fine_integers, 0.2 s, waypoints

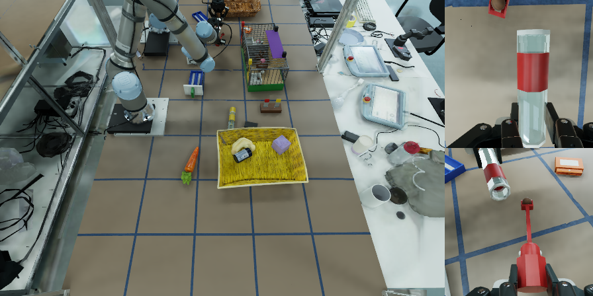R 396 157 74, 21 67 -71, 95 -31 -1, 31. L 398 367 85, 0 0 -100, -100 2 0, 30. Camera 428 -1120 979, 0 50 -87, 100 0 0
39579,15681,7443,-20675,-14981,-8354,3057,39840,36712,8537,21997,-22395,62,3002

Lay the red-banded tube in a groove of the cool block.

39579,15481,7843,-17987,-17252,-7324,49,39794,36707,8610,21969,-22283,192,0
